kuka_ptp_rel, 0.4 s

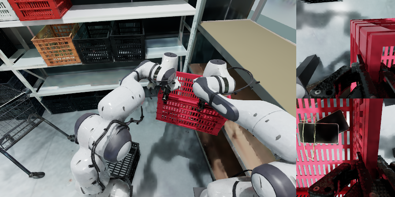R joints 8 -20 1 -124 1 103 -66, 439 -223 909, -2 0 -100, -96 28 2, 13. L joints -16 6 -17 -96 1 100 71, 501 -12 910, -1 0 -100, 96 -28 -1, 14. Camera -129 78 1607, 68 3 -73, 3 -100 -1

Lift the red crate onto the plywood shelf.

R: PTP_REL {A1 -3.93, A2 -7.23, A3 0.49, A4 -6.21, A5 0.24, A6 -1.20, A7 11.40}
R: GRIP(0.2)
L: PTP_REL {A1 -2.97, A2 8.58, A3 -2.51, A4 10.83, A5 3.38, A6 -2.59, A7 9.84}
L: GRIP(0.4)
